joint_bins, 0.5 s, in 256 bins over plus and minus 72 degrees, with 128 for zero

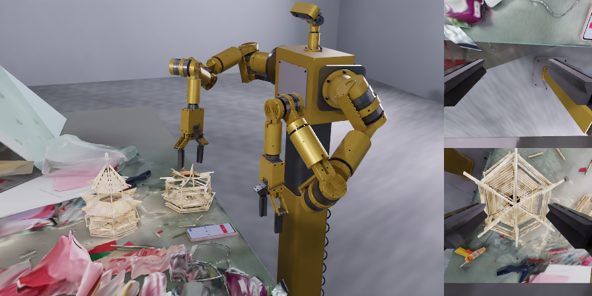R joints -14 101 56 -42 31 105 -69, 457 -6 158, 10 10 -99, 88 46 13, 88. L joints 35 49 -63 -114 -78 134 -70, 344 480 129, -2 -2 -100, 1 -100 2, 91. Camera 937 1679 869, -32 -88 -34, -94 34 0

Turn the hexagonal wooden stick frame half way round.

124 128 126 130 126 122 127 211 128 128 128 128 128 128 128 255
